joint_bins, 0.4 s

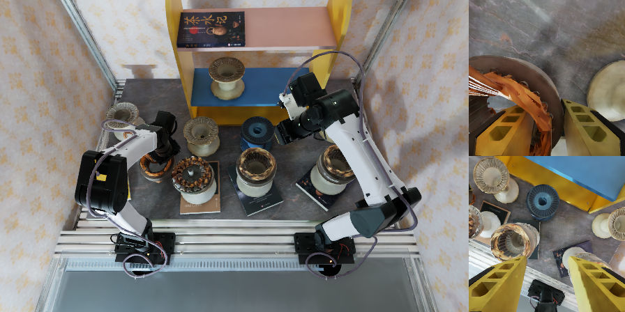R joints 26 82 97 -82 1 0, 272 -174 282, 35 16 -92, 43 -90 0, 56. L joints -9 93 57 -40 -8 -50, 321 258 54, 25 9 -96, 62 -78 9, 33. Camera -177 -13 949, 48 1 -87, 0 -100 -1

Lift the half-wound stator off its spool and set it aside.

128 128 128 128 128 128 154 129 128 128 128 129 129 0
